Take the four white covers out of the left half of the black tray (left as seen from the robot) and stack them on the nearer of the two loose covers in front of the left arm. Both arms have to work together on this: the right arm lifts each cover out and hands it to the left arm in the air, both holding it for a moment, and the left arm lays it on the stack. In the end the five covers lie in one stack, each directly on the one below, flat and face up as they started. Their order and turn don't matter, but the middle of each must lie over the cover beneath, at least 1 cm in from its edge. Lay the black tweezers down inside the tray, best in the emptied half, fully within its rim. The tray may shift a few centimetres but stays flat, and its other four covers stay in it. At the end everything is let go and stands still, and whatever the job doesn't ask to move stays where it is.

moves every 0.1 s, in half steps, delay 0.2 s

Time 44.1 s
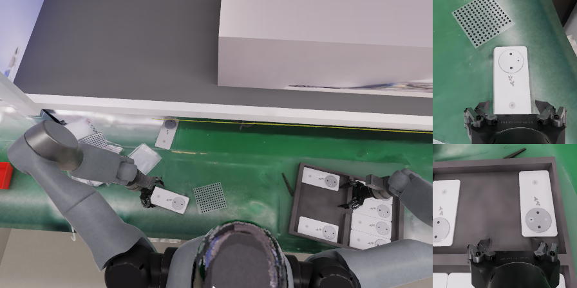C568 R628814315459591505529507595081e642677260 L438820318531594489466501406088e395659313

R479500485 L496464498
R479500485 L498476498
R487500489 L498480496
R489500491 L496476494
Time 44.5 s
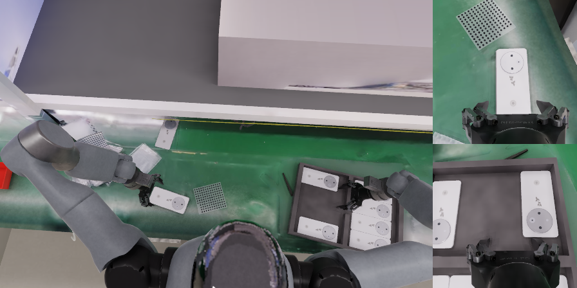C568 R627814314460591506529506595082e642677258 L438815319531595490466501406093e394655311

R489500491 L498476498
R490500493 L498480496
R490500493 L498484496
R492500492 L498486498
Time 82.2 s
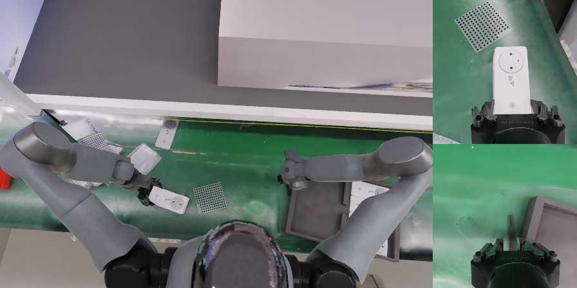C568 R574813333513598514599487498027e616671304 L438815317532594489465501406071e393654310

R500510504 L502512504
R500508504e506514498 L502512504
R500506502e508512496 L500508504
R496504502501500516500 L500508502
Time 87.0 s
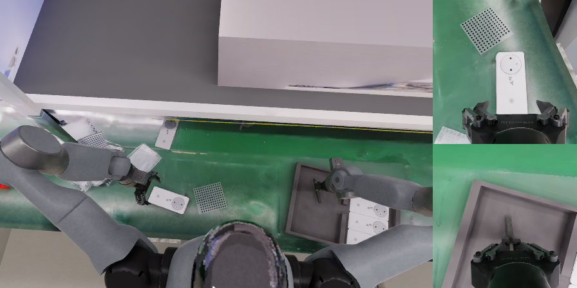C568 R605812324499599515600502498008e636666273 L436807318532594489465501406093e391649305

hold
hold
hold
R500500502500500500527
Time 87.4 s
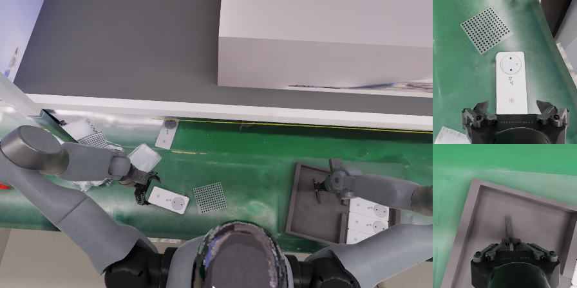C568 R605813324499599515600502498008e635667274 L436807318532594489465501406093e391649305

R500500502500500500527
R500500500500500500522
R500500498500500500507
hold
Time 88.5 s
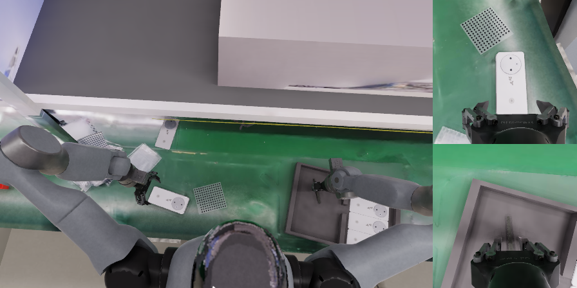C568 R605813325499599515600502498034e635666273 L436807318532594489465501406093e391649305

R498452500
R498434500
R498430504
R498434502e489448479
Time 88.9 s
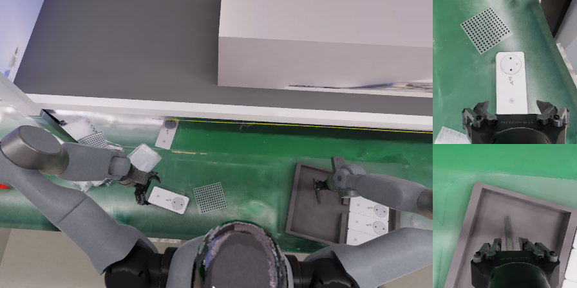C568 R606807324499599515600501498034e636664270 L436807318532594489465501406093e391649305

R498462502e486460497
R500488502
hold
hold
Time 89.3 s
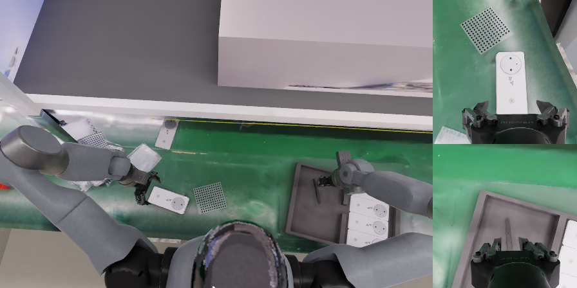C568 R605795325499599515600501498034e635655265 L436807318532594489465501406093e391649305

hold
hold
hold
hold
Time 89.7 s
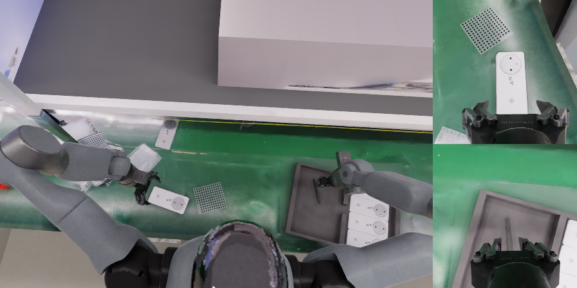C568 R605795325499599515600502498034e635655265 L436807318532594489465501406093e391649305

hold
hold
hold
hold
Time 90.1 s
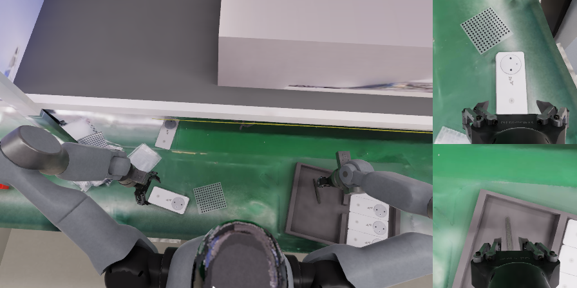C568 R605795325499599515600502498034e635655265 L436807318532594489465501406093e391649305

hold
hold
hold
hold
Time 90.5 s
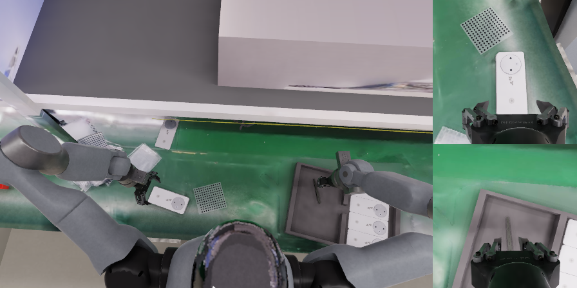C568 R605795325499599515600502498034e635655265 L436807318532594489465501406093e391649305

done
